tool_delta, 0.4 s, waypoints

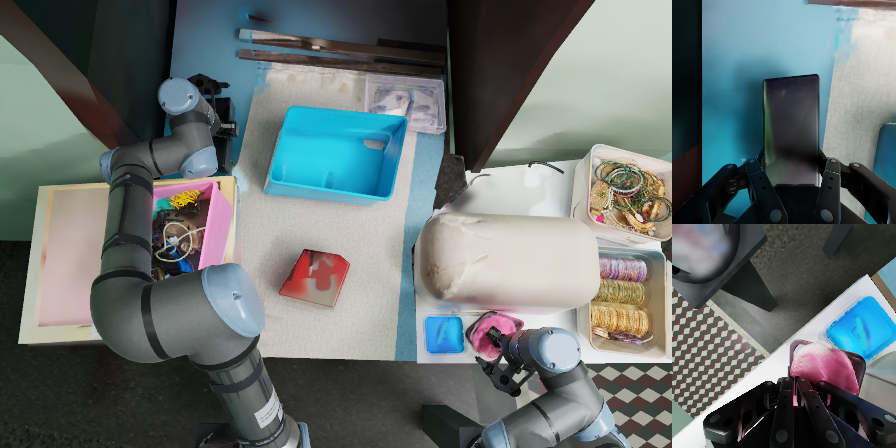R 388 1167 -22, 2 100 -2, -75 3 66, 4. L -312 1166 515, 0 99 15, 100 0 -2, 68. Camera 1207, 0 97 23, 100 0 0

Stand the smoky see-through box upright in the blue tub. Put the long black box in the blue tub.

R509487363500500500496 L521500364500500500460
